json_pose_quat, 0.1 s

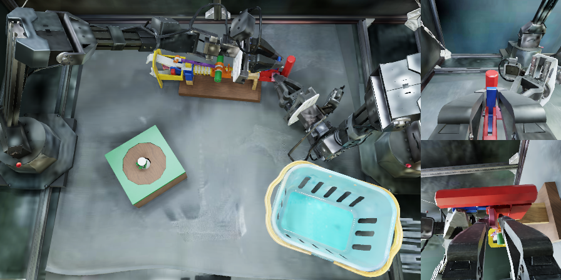R 173 -153 103, 85 52 5, 1 7 -100, 9. L 198 -151 147, -9 -97 -22, -100 9 3, 10. Camera -248 -5 862, 32 2 -95, 2 -100 -2
{"right": {"position": [0.173, -0.153, 0.103], "rotation": [0.640, -0.592, 0.356, -0.336], "gripper": 0.009}, "left": {"position": [0.198, -0.151, 0.147], "rotation": [0.468, 0.534, -0.570, 0.413], "gripper": 0.010}}

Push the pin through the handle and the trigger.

{"right": {"position": [0.173, -0.154, 0.104], "rotation": [0.640, -0.592, 0.357, -0.336], "gripper": 0.008}, "left": {"gripper": 0.000}}
